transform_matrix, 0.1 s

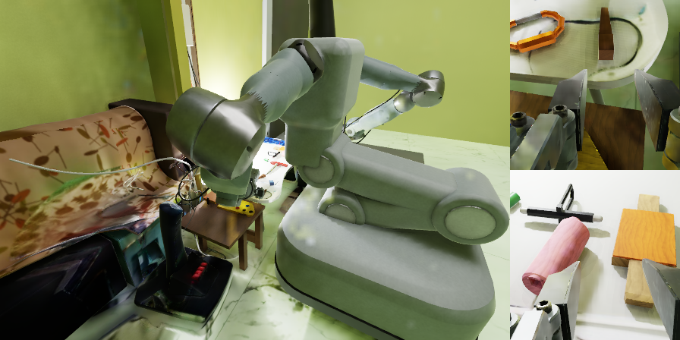R 172 -417 62, 88 14 -46, 18 -98 4, 41. L 159 99 46, 13 -79 -60, -99 -17 0, 30. Camera -223 800 567, 44 -77 -46, -87 -49 -1
right matrix: 0.446 0.184 0.876 0.172 0.124 -0.982 0.144 -0.417 0.886 0.044 -0.461 0.062; gripper: 0.041
left matrix: 0.103 -0.986 0.130 0.159 -0.590 -0.166 -0.790 0.099 0.801 0.005 -0.599 0.046; gripper: 0.030

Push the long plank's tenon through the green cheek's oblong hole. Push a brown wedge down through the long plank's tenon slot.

right matrix: 0.473 0.094 0.876 0.168 0.066 -0.995 0.071 -0.425 0.879 0.024 -0.477 0.053
left matrix: 0.102 -0.986 0.130 0.159 -0.590 -0.165 -0.790 0.099 0.801 0.004 -0.599 0.046
